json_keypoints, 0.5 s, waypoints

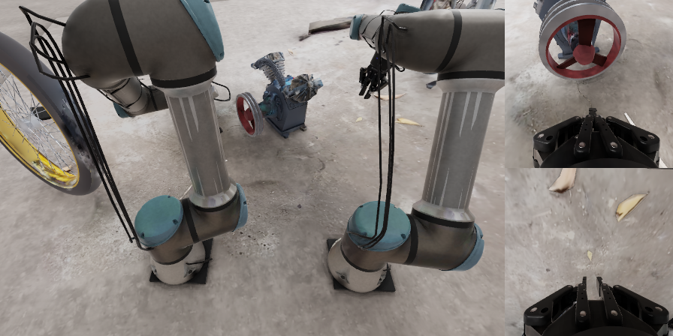R 665 -392 134, -15 25 -96, -86 -51 0, 25. L 502 194 73, 12 -42 -90, -96 -28 0, 1. Camera -334 -3 754, 68 6 -73, 5 -100 -3
{"right": {"points": [683.0, -422.8, 248.4, 684.0, -381.0, 133.7, 645.3, -403.8, 133.8]}, "left": {"points": [487.1, 243.7, 181.2, 491.7, 190.8, 73.1, 511.6, 196.6, 73.1]}}

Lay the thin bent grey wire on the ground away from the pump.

{"right": {"points": [683.0, -422.8, 248.4, 684.1, -381.0, 133.7, 645.4, -403.9, 133.8]}, "left": {"points": [514.7, 260.2, 171.6, 550.2, 225.4, 61.9, 561.1, 242.1, 62.0]}}
